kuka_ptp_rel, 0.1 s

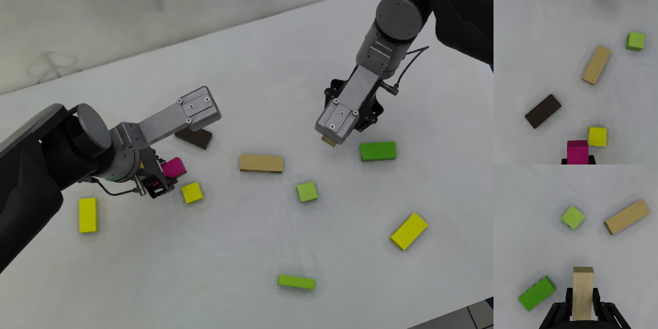R joints 87 45 -115 -75 20 -14 67, 419 -213 67, -18 26 -95, 82 57 0, 24. L joints -84 36 110 -88 -48 39 -37, 438 74 65, 3 -30 -95, -99 -11 0, 26. Camera 164 38 980, 25 -9 -96, -34 -94 0

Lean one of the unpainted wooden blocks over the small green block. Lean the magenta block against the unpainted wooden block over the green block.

R: PTP_REL {A1 -0.35, A2 1.06, A3 -0.01, A4 -0.16, A5 2.70, A6 0.22, A7 -0.11}
R: GRIP(12.8)
L: PTP_REL {A1 1.28, A2 1.16, A3 -0.67, A4 -1.34, A5 -0.19, A6 -2.76, A7 1.23}
L: GRIP(15.1)
